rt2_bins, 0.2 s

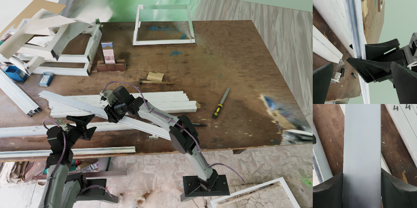R 328 177 136, 13 78 -61, 89 -37 -27, 43. L 280 257 182, 90 -29 -32, 29 -13 95, 86. Camera -120 -45 978, 53 -2 -85, -3 -100 1

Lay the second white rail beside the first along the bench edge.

0 127 128 129 129 127 128 255 128 129 129 128 128 128 1
